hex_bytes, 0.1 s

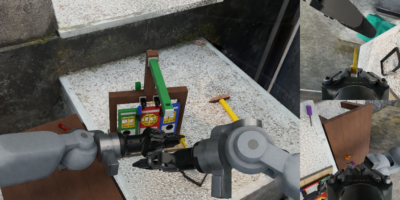R 18 677 462, -74 62 26, -67 -68 -30, 19. L 138 714 584, 95 14 28, -9 98 -20, 15. Camera 869, 5 69 72, 100 -7 0

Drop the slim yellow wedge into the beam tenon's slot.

800800800800800800CD27E482281A800800800FFF
